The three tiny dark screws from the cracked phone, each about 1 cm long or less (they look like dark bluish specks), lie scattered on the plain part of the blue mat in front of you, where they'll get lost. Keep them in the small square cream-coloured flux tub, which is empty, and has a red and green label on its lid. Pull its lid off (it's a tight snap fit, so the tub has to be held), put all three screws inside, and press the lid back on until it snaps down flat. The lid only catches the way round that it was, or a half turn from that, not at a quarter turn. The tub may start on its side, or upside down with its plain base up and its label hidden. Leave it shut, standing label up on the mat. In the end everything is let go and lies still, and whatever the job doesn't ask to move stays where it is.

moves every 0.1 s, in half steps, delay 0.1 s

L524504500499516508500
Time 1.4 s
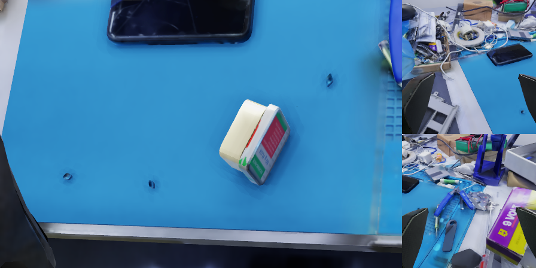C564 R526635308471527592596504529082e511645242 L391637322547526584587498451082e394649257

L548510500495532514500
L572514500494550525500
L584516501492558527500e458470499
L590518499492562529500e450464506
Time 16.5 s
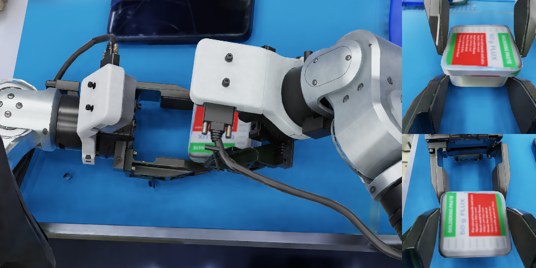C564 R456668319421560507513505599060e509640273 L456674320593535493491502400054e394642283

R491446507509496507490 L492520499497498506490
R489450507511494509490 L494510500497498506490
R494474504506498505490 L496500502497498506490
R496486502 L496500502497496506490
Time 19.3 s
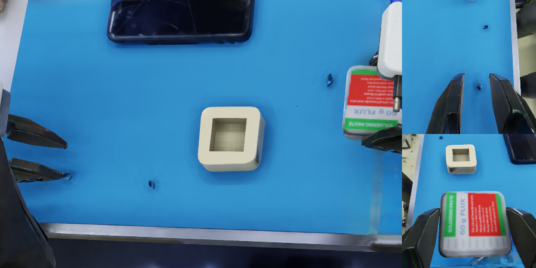C564 R492657317419557513516500599060e525629264 L419668314571570491493495400023e375621275

R510500499e514480497 L483496507510504497500
R506502498 L493492511510504497500
L507490507508506495500
R506502500 L506492505506504496500
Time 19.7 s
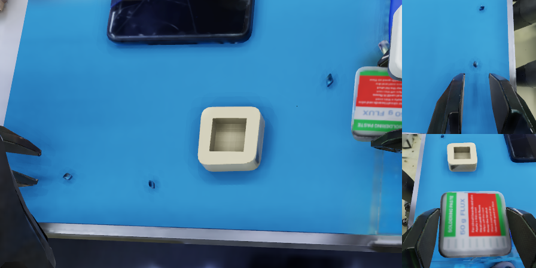C564 R493657317419557512515501599060e527627264 L415669314570571492492497400023e374621273

R506502500 L508490505506504496500
R504502500 L508490505506504496500
L508492505506504498500
L506494503
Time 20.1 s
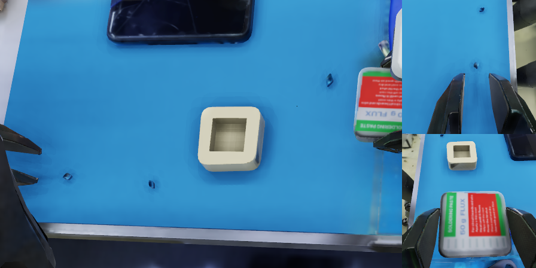C564 R493657317419557513516501599060e527627264 L416668315571570493491499400023e375621273

L502496502
hold
hold
hold
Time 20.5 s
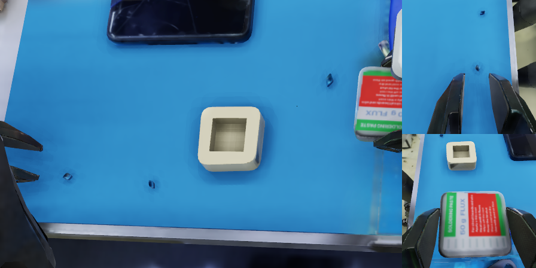C564 R494658316419557513516501599060e527627264 L416668315571570493490500400023e375622273

hold
L510514495
L517528491
L519538486
L513538487
L509534489
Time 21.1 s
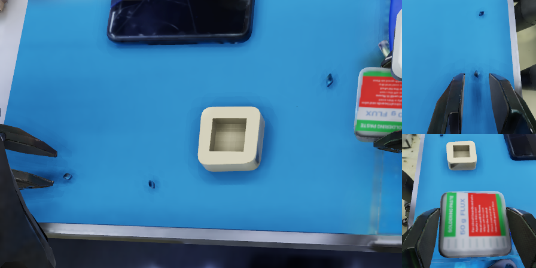C564 R494658316419557513516501599060e527627264 L420672313571570492489500401023e376624273

L505530494
L502522496
L500512498
L498508496
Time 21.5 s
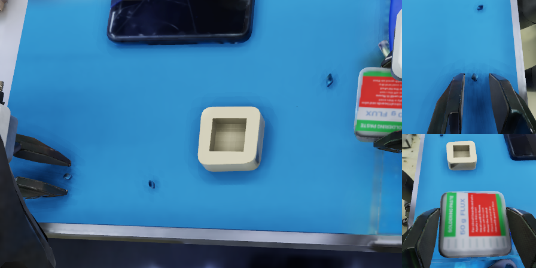C564 R494658316419557513516501599060e527627264 L420675313571570492489500401023e376626273

L500506498
L500506498498498500478
L500506496498498500478
L498506496498498500490
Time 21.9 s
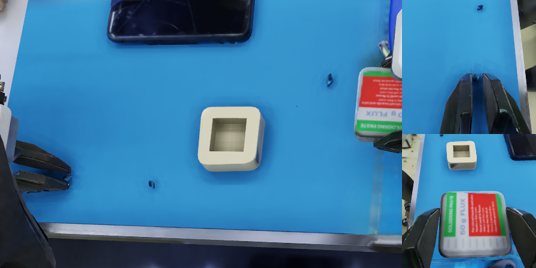C564 R494658316419557513516501599060e527627264 L420675313571570492489500401005e376626273

L498506496
L498504496
L498504496
L498480496
L498454496
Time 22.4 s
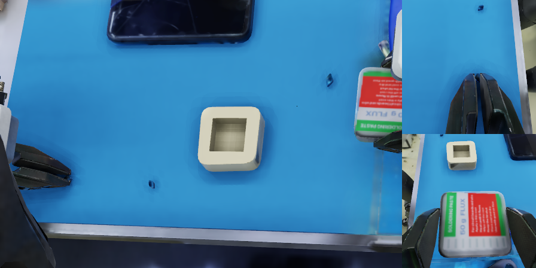C564 R494658316419557513516501599060e527627264 L419674312571570492491499400005e376625273

L526434504
L563422515
L606446521
L628470522
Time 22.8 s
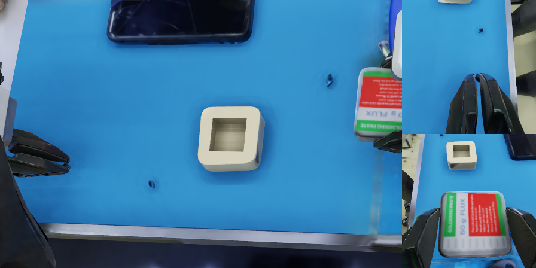C564 R494658316419557513516501599060e527627264 L428665315571570493491500400005e377623277

L642490516
L634502513497502506496
L613508513497500506496e580546566
L595514512e578538550
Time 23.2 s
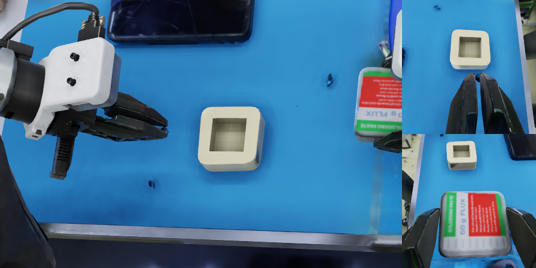C564 R494658316419557513516501599060e527627264 L454663318572568491488498401005e387630288

L551528512
L519534512
L503524510
L506504505506504498496
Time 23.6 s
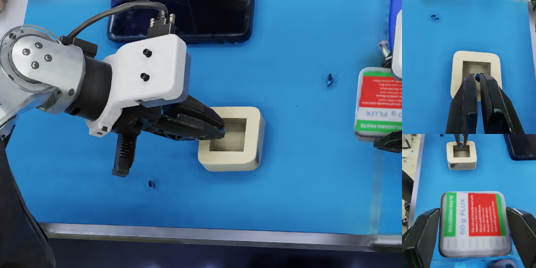C564 R494658316419557513516501599060e527627264 L459669319570571491491496400005e394635292

L506492505506504498496
L506490503506504498496
L506490503
L506490503
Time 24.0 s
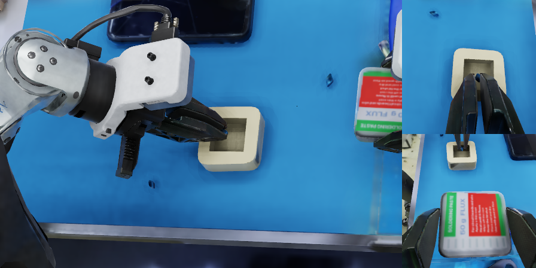C564 R494658316419557513516501599060e527627264 L460670319570571491491497400005e394635292

L506490501
L504490502
L504492502
L502496502
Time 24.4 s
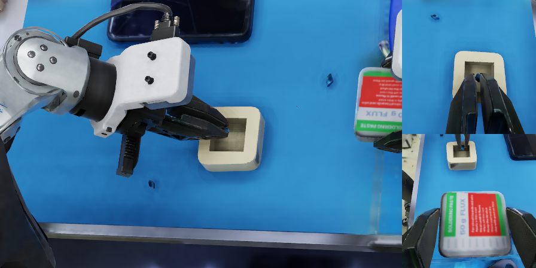C564 R494658316419557513516501599060e527627264 L460669319570571492490499401005e395635292

hold
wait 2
L500500500498500500514
L500500500498500500511
L500500500500500500508
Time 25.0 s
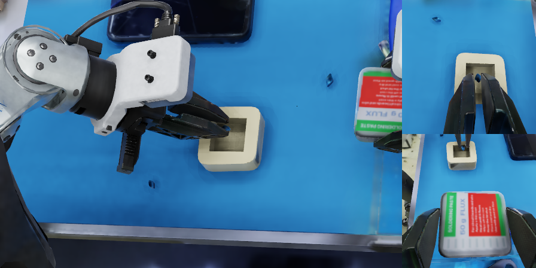C564 R494658316419557513516501599060e527627264 L460668320571570492489499401015e395635292

hold
hold
hold
L488486497500500500507
L477470494500500500507
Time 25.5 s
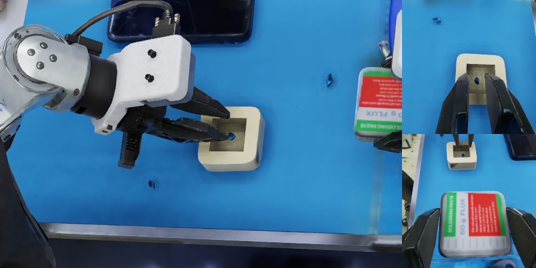C564 R494658316419557513516501599060e527627264 L459667320570571493490501401019e392634290

L442474475498500500505
L414490457
L400500450
L412494455503504494500
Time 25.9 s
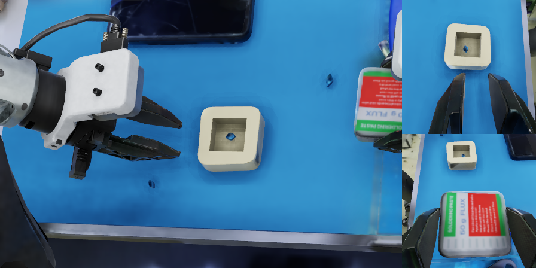C564 R494658316419557513516501599060e527627264 L445667314569572492492497400022e384631284

L437496469505504494500
L460500481505504494500
L483498493503502494500
L490502499
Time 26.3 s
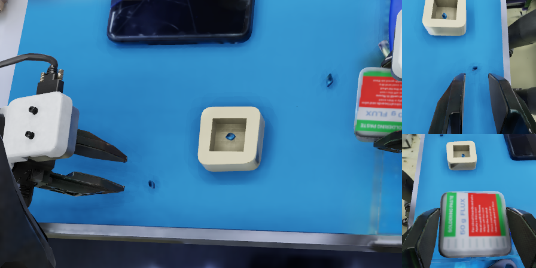C564 R494658316419557513516501599060e527627264 L436668310571570493490500400022e377627276

L496500500
L496502496
L496502496
L496502496
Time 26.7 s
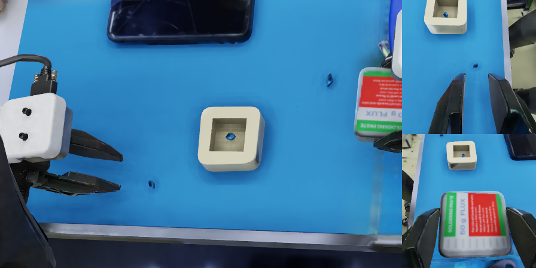C564 R494658316419557513516501599060e527627264 L436667310571570494490501400022e377627275

L498502498
hold
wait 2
L512514497
L524528496
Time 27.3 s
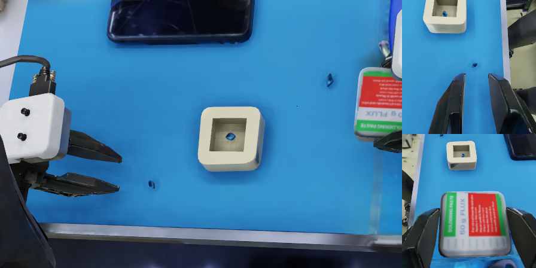C564 R494658316419557513516501599060e527627264 L436668310572569493490499400022e377627275

L526536496
L520536498
L512530499
L510526501
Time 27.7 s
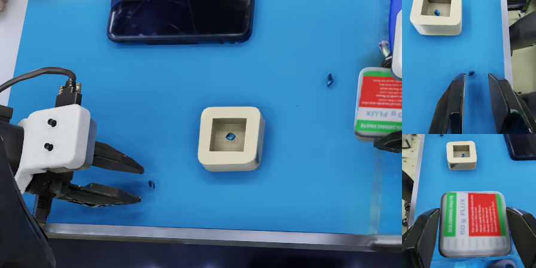C564 R494658316419557513516501599060e527627264 L440673309572569492490498400022e379631276

L506516501
L506508501
L504504502
L504504502
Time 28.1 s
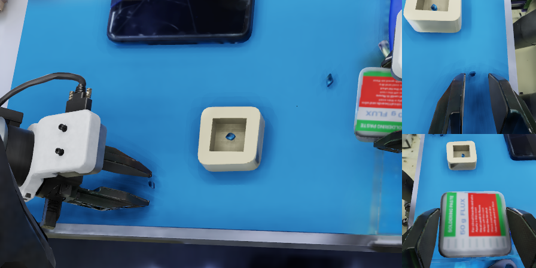C564 R494658316419557513516501599060e527627264 L440675309572569492490499401022e380632276

L502504500500500502479
L502504500500500502479
L502502498500502502490
hold
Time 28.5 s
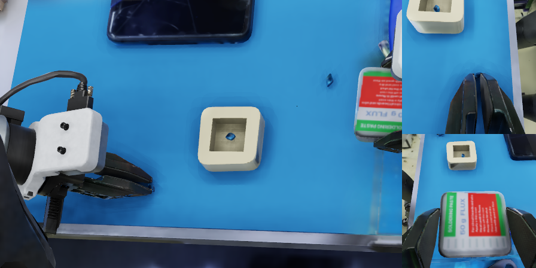C564 R494658316419557513516501599060e527627264 L441675310571570493490500400005e380632276

hold
hold
L500476498
L500450498
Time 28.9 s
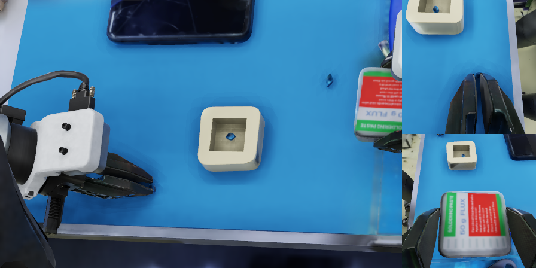C564 R494658316419557513516501599060e527627264 L440674309570571492490499400005e380631277

L519432508500496498496
L544424520502494496496
L567448529502488496496
L577474530500484498496
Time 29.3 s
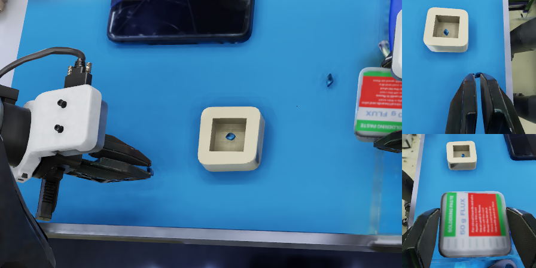C564 R494658316419557513516501599060e527627264 L448664313571570496494500400005e384631283

L581496527498484498496
L577504530498484500496
L546524522498488502496
L519540514498494504496
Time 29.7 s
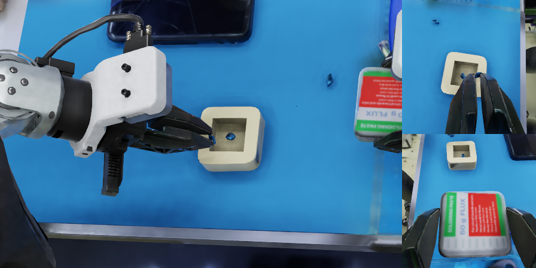C564 R494658316419557513516501599060e527627264 L460666316571570499502497400005e392635289

L501530512
L505508508e505510494
L502496506e504508496
L503492508504500496496
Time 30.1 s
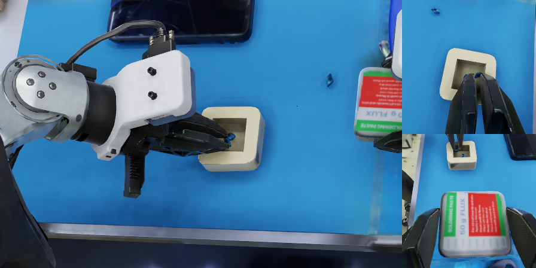C564 R494658316419557513516501599060e527627264 L460670317570571500503497400005e394637289

L503488510506498496496
L505488508504500496496
L504492504
L504494502
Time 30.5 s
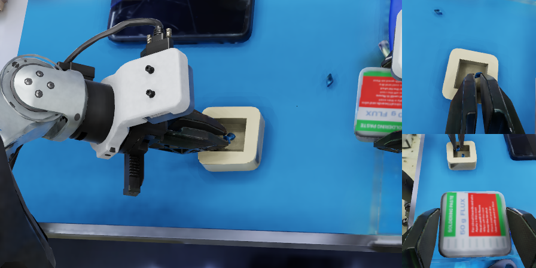C564 R494658316419557513516501599060e527627264 L460669317571571501503498400005e394638289

L504494502
hold
hold
hold
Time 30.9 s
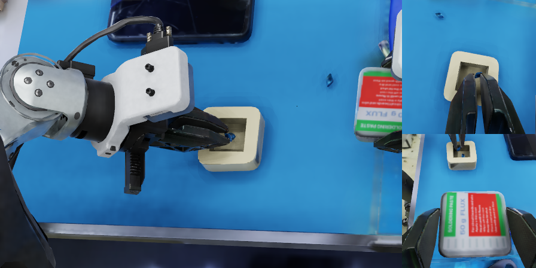C564 R494658316419557513516501599060e527627264 L460668318571570501503499400005e394638289

hold
hold
L500500500500500500514
L500500500500500500511
L500500500500500500508
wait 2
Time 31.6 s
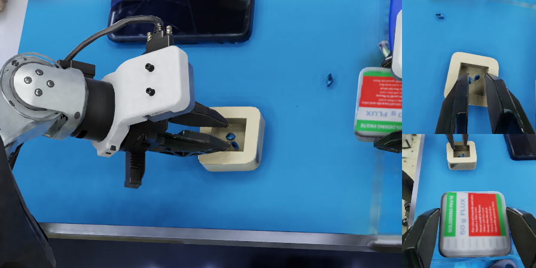C564 R494658316419557513516501599060e527627264 L460668318571570501503499400015e394638289

hold
L502486504500498500507
L507470507500496500507
L534476527500490500500
L562494545498482500500
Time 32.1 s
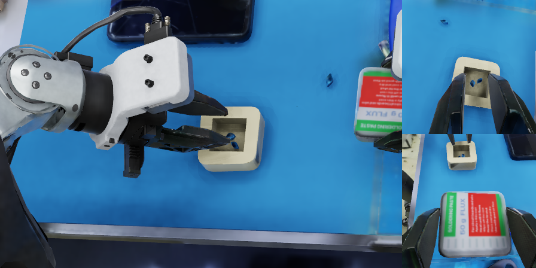C564 R494658316419557513516501599060e527627264 L462664319571570503504500400021e398637292

L571514556496480502500
L559528557497478506500
L538532545499484508500
L527532534500492506500
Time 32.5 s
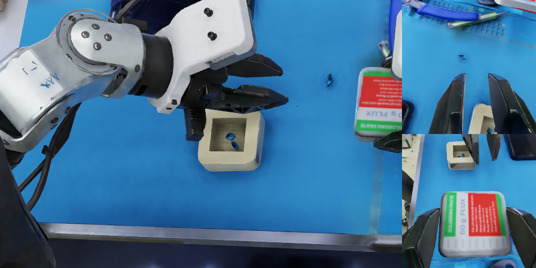C564 R494658316419557513516501599060e527627264 L476666328571570509514498401021e409638297

L510522521
L503512510
L498504502
hold
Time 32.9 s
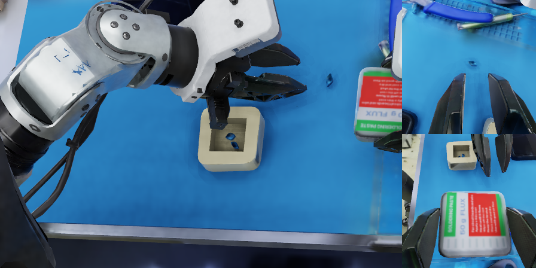C564 R494658316419557513516501599060e527627264 L477668330571570510515498401021e412638297

hold
L512516505
L525528508
L525536510
L521532508
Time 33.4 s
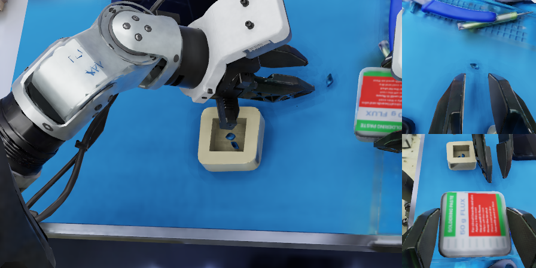C564 R494658316419557513516501599060e527627264 L481672331570570510515498401021e415638297

L513528507
L508526505
L506516501
L502510500
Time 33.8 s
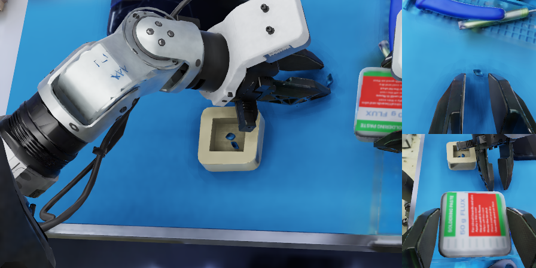C564 R494658316419557513516501599060e527627264 L482675332570570510515499401021e417639297

L500506498
L498506498
L498506498498498502479
L498506498498500502479
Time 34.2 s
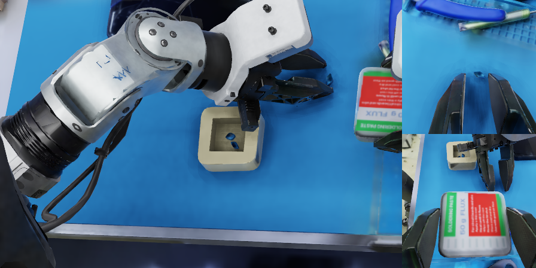C564 R494658316419557513516501599060e527627264 L482675332570570511515500401010e417639297

L498506496498500502491
L498506498498500502494
L498506498498500502494
L498506498498498502494
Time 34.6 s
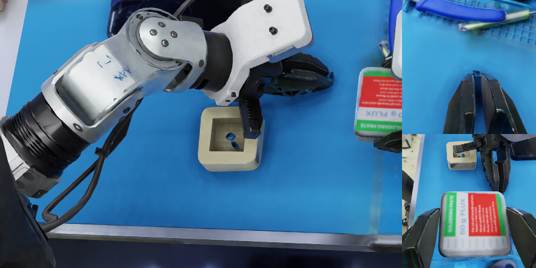C564 R494658316419557513516501599060e527627264 L482675332570570511515500401007e417639297

L498478498
L498450498
L480432482
L464418477503502492494
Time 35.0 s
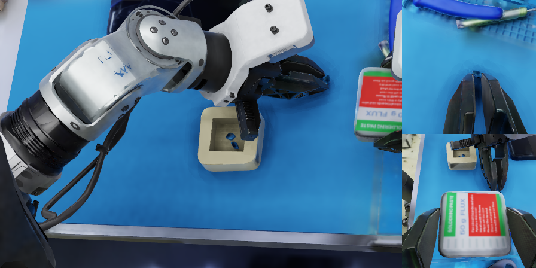C564 R494658316419557513516501599060e527627264 L480671331567573510517498401007e415638297

L440440459503502492494
L431460447503504492494
L429474446503504494494
L434476451505504492494
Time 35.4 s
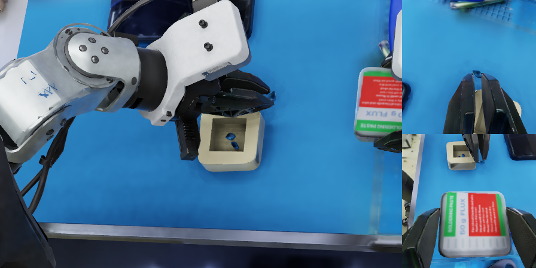C564 R494658316419557513516501599060e527627264 L467667323567573511518498402007e404639293

L461494469505504492494
L487512487505504492494
L506506501507504491494
L502502506506502498494
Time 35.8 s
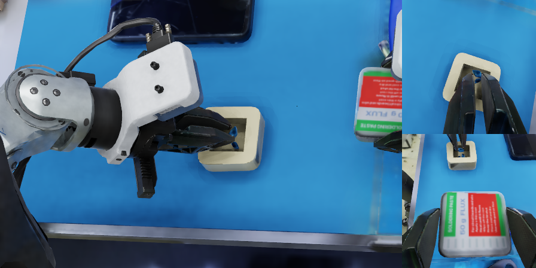C564 R494658316419557513516501599060e527627264 L461669318569571510516497401007e397641288

L502492506
L502492506
L502490506
L502490506
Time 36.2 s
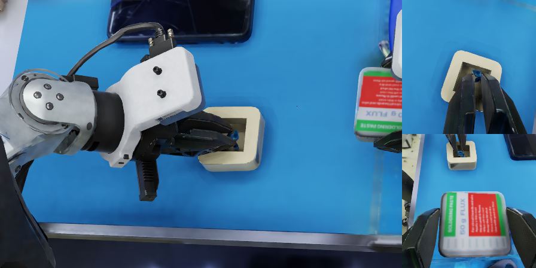C564 R494658316419557513516501599060e527627264 L461669318569572510516498401007e397641287

L502490506
L502492506
L500494504
L500496502
hold
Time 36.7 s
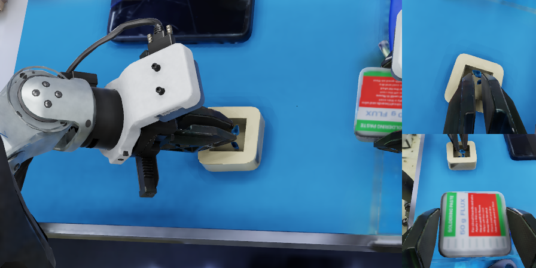C564 R494658316419557513516501599060e527627264 L462668319570571511516499401007e397641287

hold
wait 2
R478504502 L500500500500500500514
R454510502500496500490 L500500500500500500509
R424520502498492500490 L484484499500502496521
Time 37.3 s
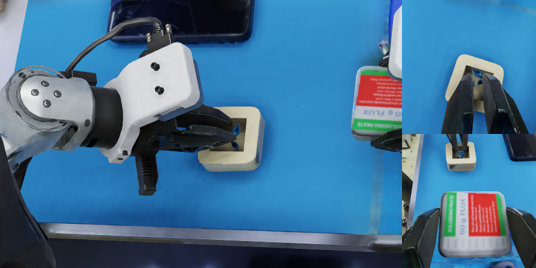C564 R489658317419557512515501599060e525628265 L461668319570571511516500401019e394640286

R406526502498490500490 L470468496499504492514
R418522501500492498490 L431474492501510482509
R438518499500494498490e488506519 L407486486502514474500
R468510501e497498512 L411492491504514474500
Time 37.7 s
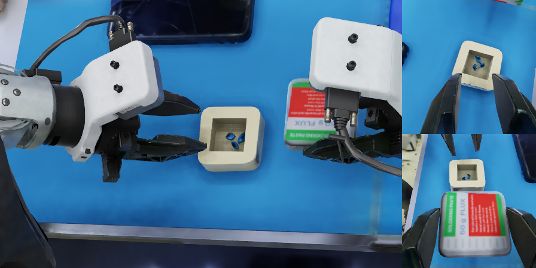C564 R477662317419557509512501599060e523630267 L450667317574567508513498401030e389638282

R482504499 L440482501506512475500
R492500499 L472484504505506486500
R496498500 L486494501501502494500
R496496500 L496498498
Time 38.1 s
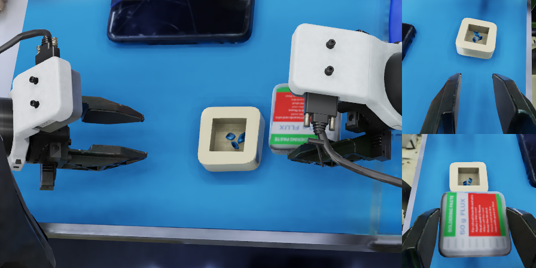C564 R475663317419558508511501599060e523630268 L443664318581559507508501400030e382635275

R496496500 L496502496
R496498500 L496504496
L496504496
L496504498
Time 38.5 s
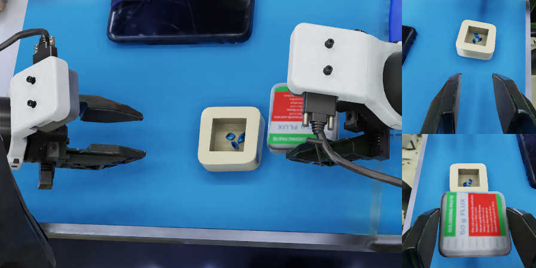C564 R475662317419557508511501599060e523630268 L442664318581558506508500400030e382635274

hold
hold
hold
hold
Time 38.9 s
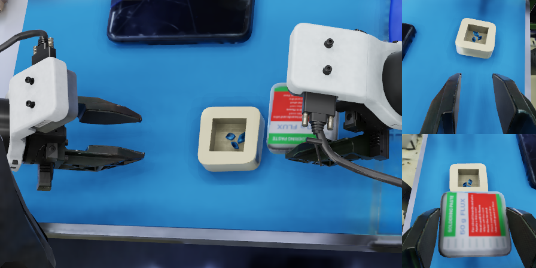C564 R475662317418557508511501599060e522631269 L442664318581558506508499400030e382635274

R472500502
R446502502
R424504502
R422510504
R438510503
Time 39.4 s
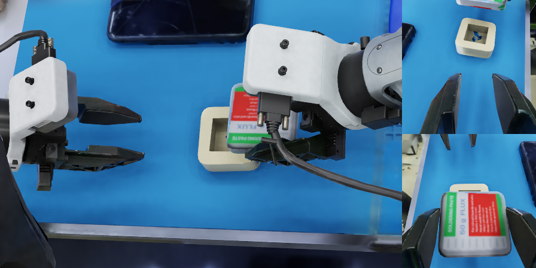C564 R461662318417556508510501599060e519633272 L442664318581558506508499400030e381635274

R460516501
R476520500
R486526501
R496532502
